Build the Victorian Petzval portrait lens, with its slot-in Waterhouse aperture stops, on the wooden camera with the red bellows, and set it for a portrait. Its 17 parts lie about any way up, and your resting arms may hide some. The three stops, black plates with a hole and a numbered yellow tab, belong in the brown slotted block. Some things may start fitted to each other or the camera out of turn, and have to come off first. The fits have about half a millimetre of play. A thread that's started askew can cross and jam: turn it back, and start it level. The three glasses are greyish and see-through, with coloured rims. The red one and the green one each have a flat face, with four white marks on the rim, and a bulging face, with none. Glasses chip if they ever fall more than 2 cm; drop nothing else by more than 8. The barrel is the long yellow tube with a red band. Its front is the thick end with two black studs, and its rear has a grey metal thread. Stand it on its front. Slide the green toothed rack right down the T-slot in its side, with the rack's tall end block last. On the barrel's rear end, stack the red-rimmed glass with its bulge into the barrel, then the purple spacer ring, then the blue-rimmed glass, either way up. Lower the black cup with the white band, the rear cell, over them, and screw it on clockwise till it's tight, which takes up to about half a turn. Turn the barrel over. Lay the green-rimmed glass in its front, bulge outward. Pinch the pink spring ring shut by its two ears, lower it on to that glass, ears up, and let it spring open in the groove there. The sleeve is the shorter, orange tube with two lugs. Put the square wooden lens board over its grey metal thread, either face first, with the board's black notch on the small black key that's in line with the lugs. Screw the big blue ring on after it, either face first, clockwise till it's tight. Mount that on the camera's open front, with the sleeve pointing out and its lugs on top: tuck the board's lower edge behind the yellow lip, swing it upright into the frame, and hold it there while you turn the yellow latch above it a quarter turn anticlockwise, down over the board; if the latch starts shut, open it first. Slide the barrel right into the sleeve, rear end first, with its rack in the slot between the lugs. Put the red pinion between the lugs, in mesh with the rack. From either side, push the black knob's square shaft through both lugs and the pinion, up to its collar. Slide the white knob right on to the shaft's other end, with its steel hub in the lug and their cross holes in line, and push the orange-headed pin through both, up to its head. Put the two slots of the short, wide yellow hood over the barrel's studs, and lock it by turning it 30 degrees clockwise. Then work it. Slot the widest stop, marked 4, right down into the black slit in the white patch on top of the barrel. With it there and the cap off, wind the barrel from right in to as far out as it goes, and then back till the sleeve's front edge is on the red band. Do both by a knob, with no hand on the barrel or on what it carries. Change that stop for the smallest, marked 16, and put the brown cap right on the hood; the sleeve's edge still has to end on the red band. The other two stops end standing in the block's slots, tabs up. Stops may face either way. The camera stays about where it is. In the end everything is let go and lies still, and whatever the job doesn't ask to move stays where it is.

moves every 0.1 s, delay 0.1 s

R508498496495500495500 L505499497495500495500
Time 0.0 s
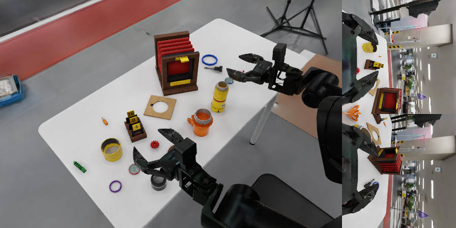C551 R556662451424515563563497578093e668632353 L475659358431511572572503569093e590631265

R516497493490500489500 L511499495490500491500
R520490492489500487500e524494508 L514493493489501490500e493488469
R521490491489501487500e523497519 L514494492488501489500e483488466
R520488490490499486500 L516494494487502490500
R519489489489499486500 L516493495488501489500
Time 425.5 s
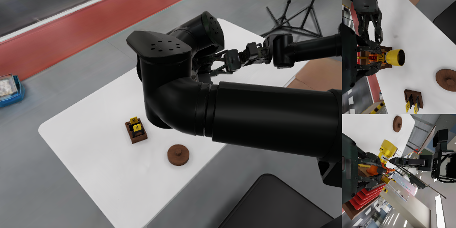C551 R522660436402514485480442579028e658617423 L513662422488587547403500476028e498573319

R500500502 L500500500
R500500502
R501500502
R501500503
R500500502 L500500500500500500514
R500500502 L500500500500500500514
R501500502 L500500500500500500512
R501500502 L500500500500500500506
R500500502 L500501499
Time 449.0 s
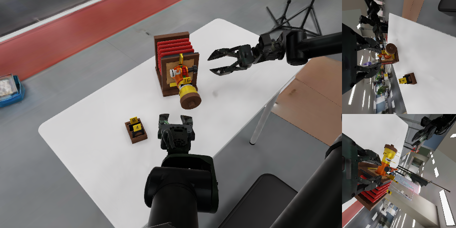C551 R536659441402515485479453586039e669612424 L502654373498546589400494501038e508572247

R507501498505499501500
R508501498506500501500
R508500499506500501500
R507500497506499501500
R507500498506499501500
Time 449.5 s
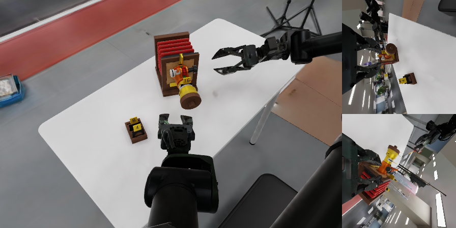C551 R539658441402514487481443580039e671611424 L502654373498546589400494501038e508572247

R506501498504499501500
R503501497
R501502497
R500502497
R500502497
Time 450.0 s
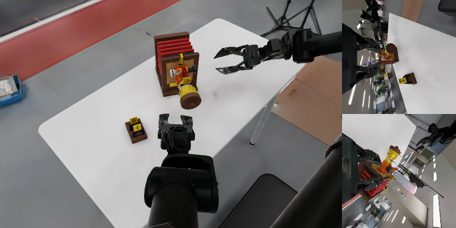C551 R541658442402513487482439577039e672610424 L502654373498546589400494501038e508572247

R500502497
R500501497
R500501496
R500501496
R500502497
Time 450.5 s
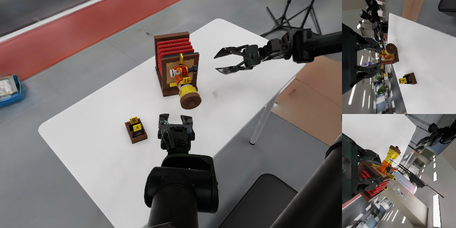C551 R541658442402513487482439577039e672610424 L502654373498546589400494501038e508572247

R501502497
R501502497
R500502496
R500501496
R500501497
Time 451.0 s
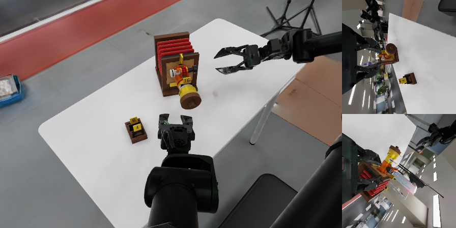C551 R541658442402513487482439577039e672610424 L502654373498546589400494501038e508572247

R500502497
R500502497
R500501497
R500501496
R500501496
R500501496
R500502497
R501502497
R501501497
R500501497
R500501497
R500501498
R500501498
R500501498
R500501497
R500501497
R500501498
R500502498
R500502498
R500501498
R500501498
R500501498
done
